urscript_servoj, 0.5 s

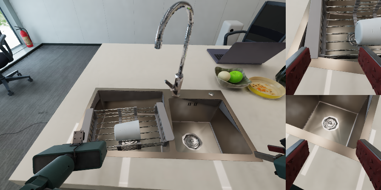R joints 79 35 92 132 -10 -32 -62, 616 -373 122, 61 22 -76, 34 -94 1, 48. L joints -124 -121 156 -123 66 107 -25, 658 189 100, 71 8 -70, 11 -99 -1, 50. Base. Camera 426 1 528, 74 0 -67, 0 -100 0
servoj([1.3796, 0.6178, 1.6004, 2.2961, -0.1799, -0.5508, -1.0801]) # right
rq_move(112) # right
servoj([-2.1694, -2.1196, 2.7157, -2.1463, 1.1500, 1.8754, -0.4390]) # left
rq_move(108) # left
set_base([0.000, 0.000, 0.0000])

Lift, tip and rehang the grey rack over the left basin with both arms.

rq_move(114) # right
rq_move(114) # left
set_base([0.022, 0.013, 0.0000])
